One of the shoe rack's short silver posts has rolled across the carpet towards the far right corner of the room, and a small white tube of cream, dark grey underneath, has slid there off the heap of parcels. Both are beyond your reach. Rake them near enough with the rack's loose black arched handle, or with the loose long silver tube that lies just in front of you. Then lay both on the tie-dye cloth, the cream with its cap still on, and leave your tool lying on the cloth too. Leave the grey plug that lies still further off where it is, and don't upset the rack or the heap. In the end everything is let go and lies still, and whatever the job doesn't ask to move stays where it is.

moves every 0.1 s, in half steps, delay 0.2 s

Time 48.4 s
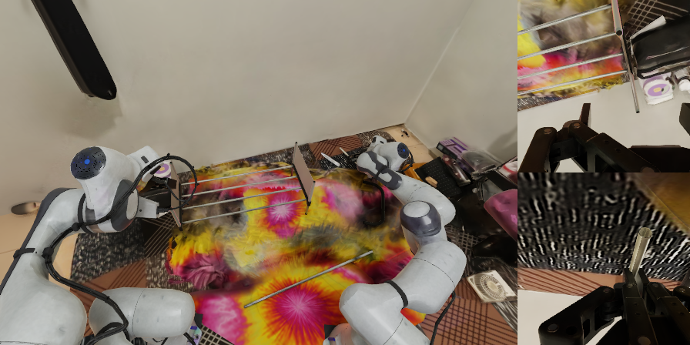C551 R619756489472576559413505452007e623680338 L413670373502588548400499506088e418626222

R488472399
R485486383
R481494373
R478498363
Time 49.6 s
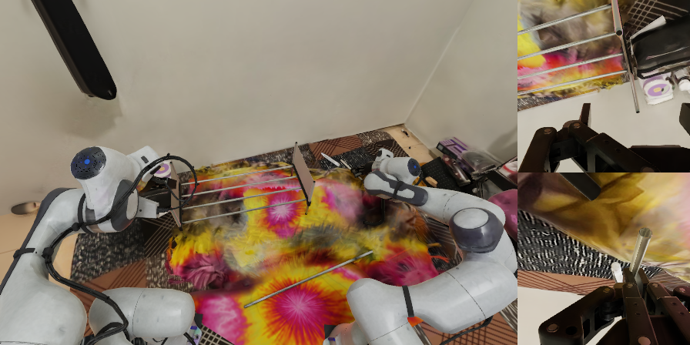C551 R612748455469575558414505449007e638654316 L413670373502588548400499506088e418626222

R500554438498504496494
R507558454498506496494
R508554467500506496494
R507542478
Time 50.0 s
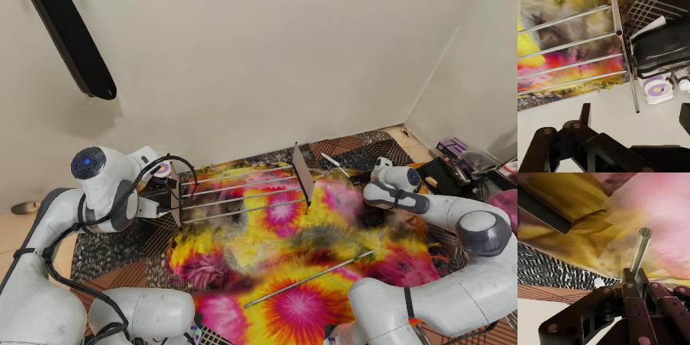C551 R610753447469576557415504448007e639652313 L413670373502588548400499506088e418626222

R503532486e500508506
R503520488
R507512490
R512508491
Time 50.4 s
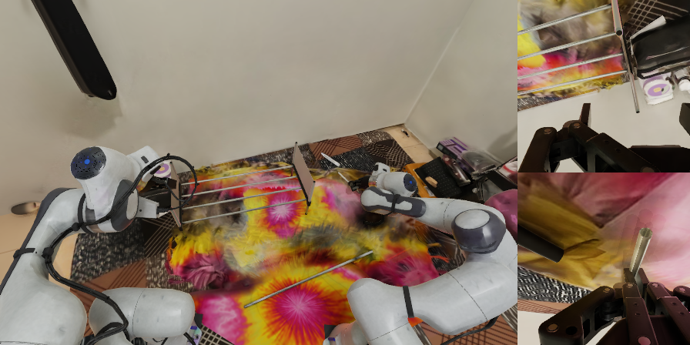C551 R610759445470577557414505449007e639653314 L413670373502588548400499506088e418626222

R514506493
R512506491
R506504492
R500502494
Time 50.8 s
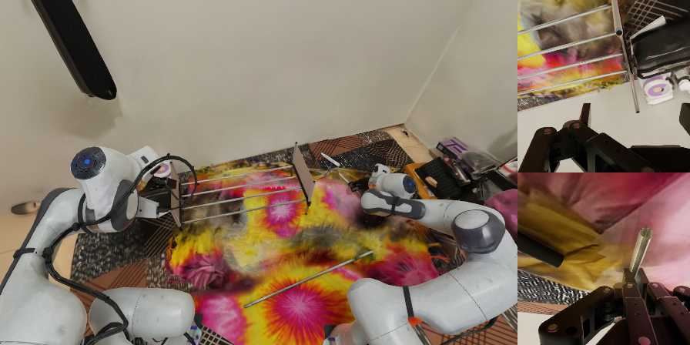C551 R611760444471577558414505450007e639653314 L413670373502587548400499506088e418626222

R498500494
R498500494
R498500494
R498502494
R498502494
R498502494
R498502494
R498502494
R498502492
R498502494
R498500494
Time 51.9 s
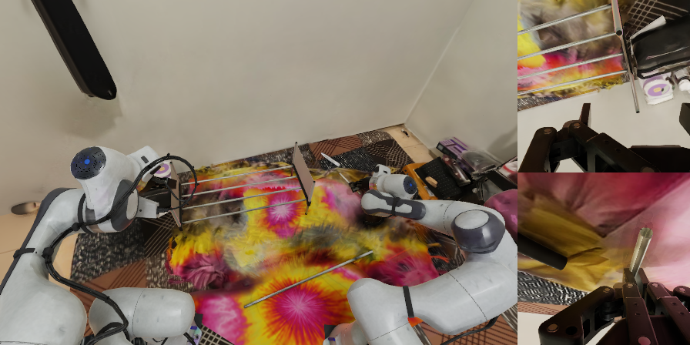C551 R611760444472576558413506450007e639654314 L413670373502588548400499506088e418626222

R500500496
hold
R500498496498500500534
R500498496498500500534
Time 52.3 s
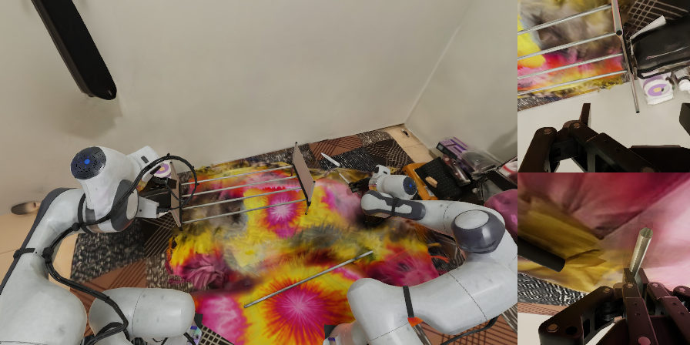C551 R611761444472576558413505450007e639654314 L413670373502588548400499506088e418626222

R500498496500500500534
R500498496500498500520
R500492496500498500508
R500486496
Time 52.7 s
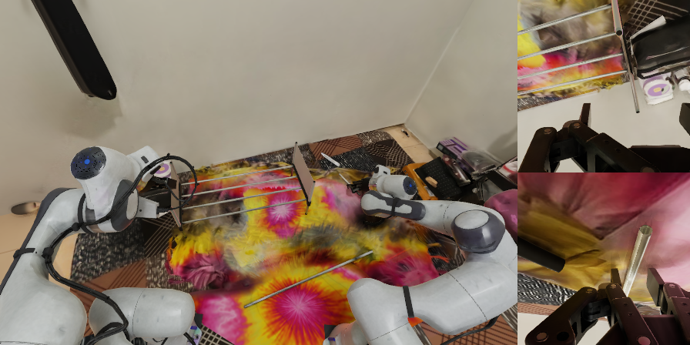C551 R611761444472576558413505450036e639654314 L413670373502588548400499506088e418626222

R500468496
R500450496
R500430498
R500418494
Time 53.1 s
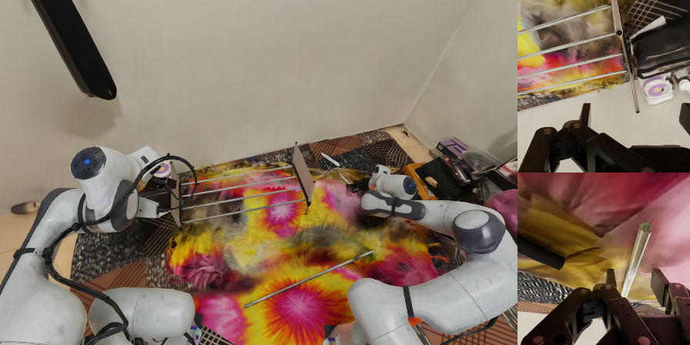C551 R611760445471576559413505450040e639653314 L413670373502588548400499506088e418626222

R496422498494494498500
R492428504492492496500
R485446521490490497500
R482460539492488496500
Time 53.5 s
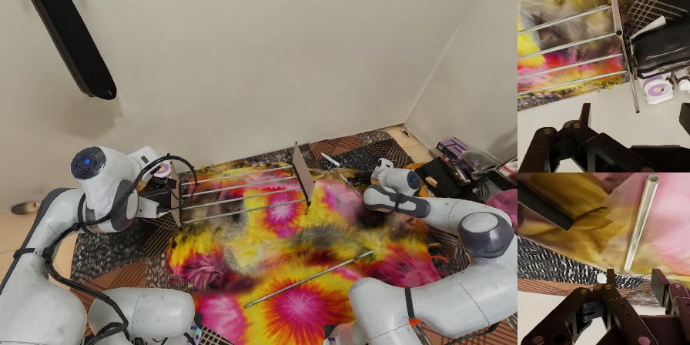C551 R610750448470574560414506450040e640651312 L413670373502588548400499506088e418626222

R477474561492486498500
R475484582494482500500
R466492600498478502500
R462498610500476504500
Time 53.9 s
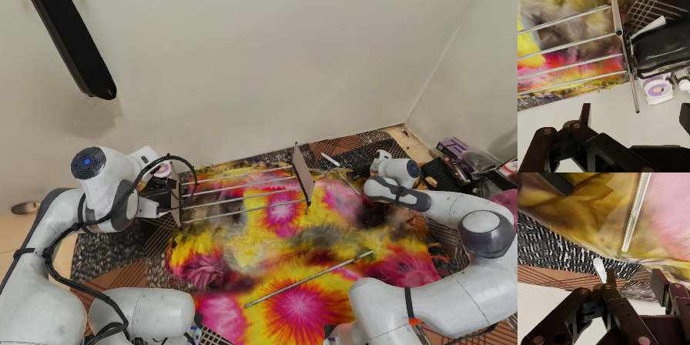C551 R607744452469576556416506445040e638650313 L413670373502588548400499506088e418626222

R462506612500478506500
R464510610500478506500
R470516602500482506500
R473518592500484506500
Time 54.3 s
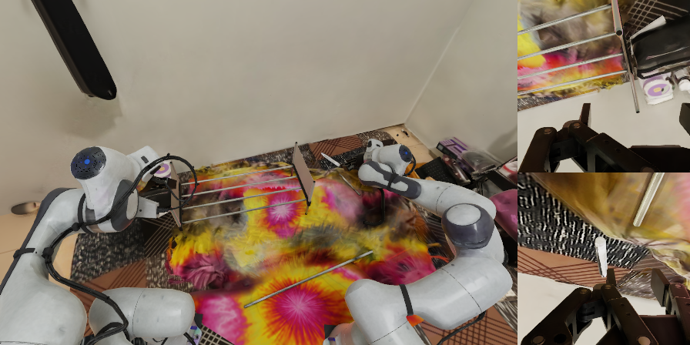C551 R602743465465578552422507438040e634657323 L413670373502588548400499506088e418626222

R479520579500488506500
R482520567500490506500
R487518553500492506500
R490516543500492506500
